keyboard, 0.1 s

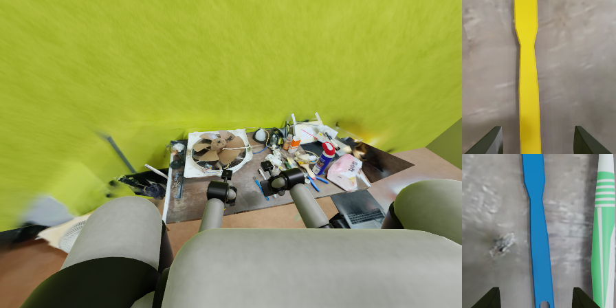R 166 637 389, -14 91 40, 95 1 31, 35. L -24 647 348, 9 91 41, 98 -1 -19, 34. Base. Camera 702, 0 72 69, 100 0 0

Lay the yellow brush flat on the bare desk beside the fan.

L> f1 w2
